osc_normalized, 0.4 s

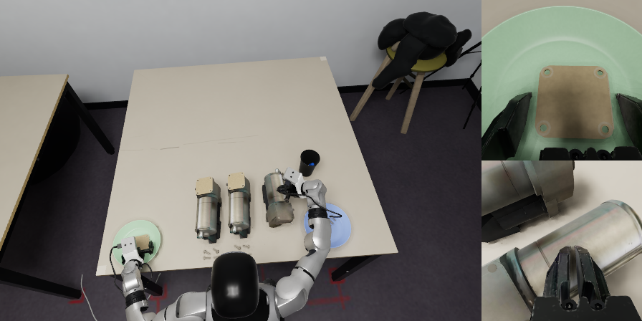R 397 -175 145, 37 65 -66, 87 -50 0, 4. L 263 389 15, 77 10 -63, 14 -99 2, 81. Camera -86 -8 1174, 52 -2 -85, -7 -100 -2

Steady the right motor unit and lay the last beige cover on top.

[-0.004, -0.008, -0.012, 0.003, 0.003, -0.003, 0.88, 0.000, 0.000, 0.000, 0.000, 0.000, 0.000, 0.29]
